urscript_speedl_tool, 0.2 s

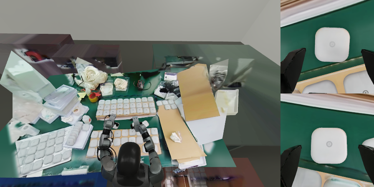R -36 982 451, -15 80 58, 97 0 25, 76. L -246 979 448, 12 91 39, 97 -1 -26, 77. Camera 1029, 1 76 65, 100 -1 0

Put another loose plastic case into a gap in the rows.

speedl(in_tool([-0.004, 0.001, 0.009, 0.00, 0.00, 0.00]), a=5) # right
rq_move(15) # right
speedl(in_tool([-0.003, 0.000, 0.014, 0.00, 0.00, 0.01]), a=5) # left
rq_move(16) # left
